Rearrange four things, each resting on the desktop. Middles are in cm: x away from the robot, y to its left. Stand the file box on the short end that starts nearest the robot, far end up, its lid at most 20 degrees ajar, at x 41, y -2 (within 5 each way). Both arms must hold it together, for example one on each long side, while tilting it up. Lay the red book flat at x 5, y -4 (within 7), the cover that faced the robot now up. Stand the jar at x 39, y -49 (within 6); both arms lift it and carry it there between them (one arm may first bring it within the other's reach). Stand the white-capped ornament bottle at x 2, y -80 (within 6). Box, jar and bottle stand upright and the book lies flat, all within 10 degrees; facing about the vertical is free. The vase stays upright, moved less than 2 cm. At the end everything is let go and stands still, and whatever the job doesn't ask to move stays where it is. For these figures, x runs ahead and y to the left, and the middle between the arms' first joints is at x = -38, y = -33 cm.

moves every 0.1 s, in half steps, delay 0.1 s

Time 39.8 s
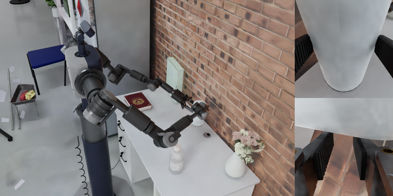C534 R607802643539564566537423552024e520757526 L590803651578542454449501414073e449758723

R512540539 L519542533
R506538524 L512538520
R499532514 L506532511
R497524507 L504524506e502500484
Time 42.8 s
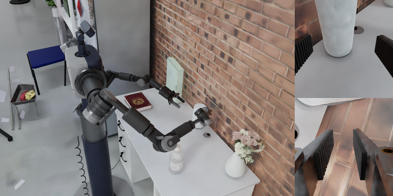C534 R609802630538564567537423552024e519757517 L568805667578542454449500414073e425779735

hold
hold
hold
hold
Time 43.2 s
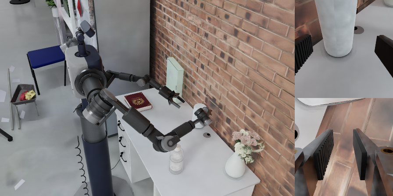C534 R609802630538564567537423552024e519757516 L568805667578542454449500414073e425779735

hold
hold
hold
hold
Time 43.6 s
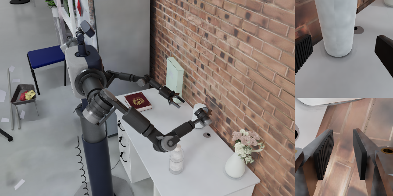C534 R609802630538564567537423552024e519757516 L568806667578542454449500414073e425779735

done
